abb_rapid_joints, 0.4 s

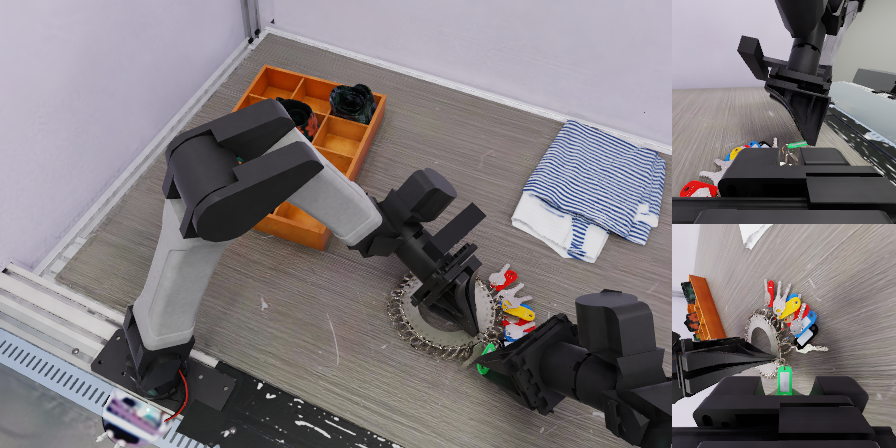R joints 35 61 27 -18 -11 68, 170 -99 59, 39 50 -78, -35 -70 -62, 18. L joints -38 117 57 20 70 33, 228 -68 36, -37 -90 -22, -93 36 9, 1. Camera -126 -3 719, 53 22 -82, 40 -92 1
T_ROB_R: MoveAbsJ [34.9,60.7,27.1,-18.5,-10.8,67.5], vmax, fine, tool0;
T_ROB_R: g_MoveTo 18.0;
T_ROB_L: MoveAbsJ [-38.4,116.7,57.1,19.6,69.6,33.0], vmax, fine, tool0;
T_ROB_L: g_MoveTo 1.4;

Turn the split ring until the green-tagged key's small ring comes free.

T_ROB_R: MoveAbsJ [39.3,62.6,30.2,-23.7,-4.4,70.6], vmax, fine, tool0;
T_ROB_R: g_MoveTo 0.0;
T_ROB_L: MoveAbsJ [-37.6,112.4,57.9,17.1,70.5,33.1], vmax, fine, tool0;
T_ROB_L: g_MoveTo 0.0;
